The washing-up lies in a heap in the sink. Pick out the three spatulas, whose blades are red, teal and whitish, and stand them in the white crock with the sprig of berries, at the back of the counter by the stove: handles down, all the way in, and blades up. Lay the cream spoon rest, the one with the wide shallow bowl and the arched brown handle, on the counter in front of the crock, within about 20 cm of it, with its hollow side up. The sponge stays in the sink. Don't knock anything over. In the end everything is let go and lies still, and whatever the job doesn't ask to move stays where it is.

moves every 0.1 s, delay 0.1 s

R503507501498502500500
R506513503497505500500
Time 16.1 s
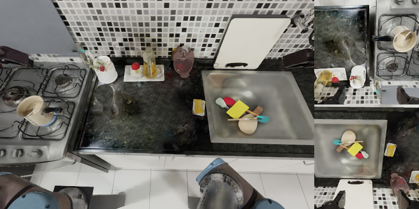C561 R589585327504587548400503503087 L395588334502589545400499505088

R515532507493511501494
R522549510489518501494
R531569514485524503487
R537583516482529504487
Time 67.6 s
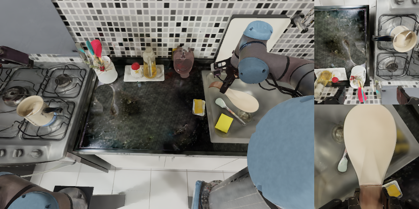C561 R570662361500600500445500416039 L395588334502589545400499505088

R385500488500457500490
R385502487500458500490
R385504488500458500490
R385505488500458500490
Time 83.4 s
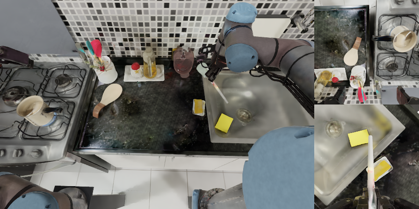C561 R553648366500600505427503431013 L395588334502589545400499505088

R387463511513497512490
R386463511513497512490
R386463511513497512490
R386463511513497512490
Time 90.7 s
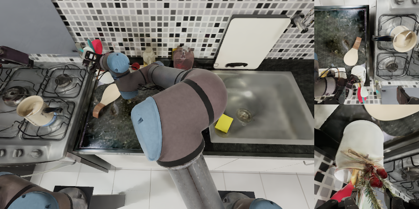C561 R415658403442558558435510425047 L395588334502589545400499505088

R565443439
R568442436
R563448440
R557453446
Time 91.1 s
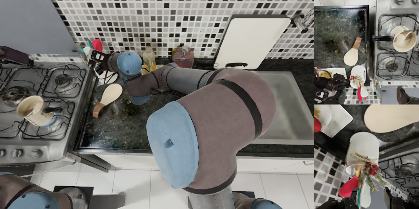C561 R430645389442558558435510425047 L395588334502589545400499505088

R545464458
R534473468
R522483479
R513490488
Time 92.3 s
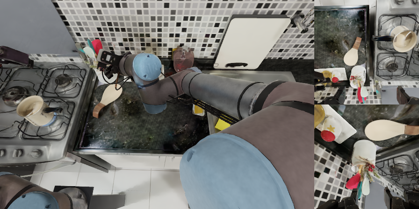C561 R444634376442557558435510425047 L395588334502589545400499505088

hold
hold
hold
hold
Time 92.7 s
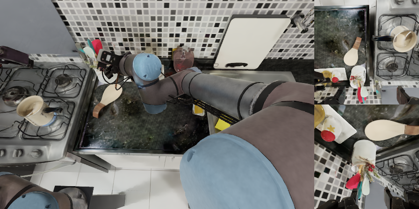C561 R444633376442557558435510425047 L395588334502589545400499505088

hold
hold
hold
hold
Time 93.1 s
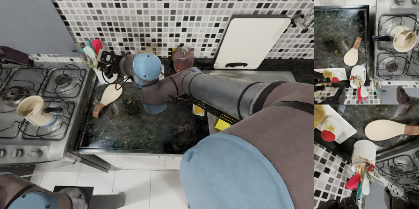C561 R444633376442557558435510425047 L395588334502589545400499505088

hold
hold
hold
hold
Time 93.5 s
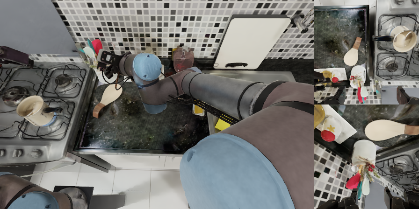C561 R444633376442557558435510425047 L395588334502589545400499505088

done
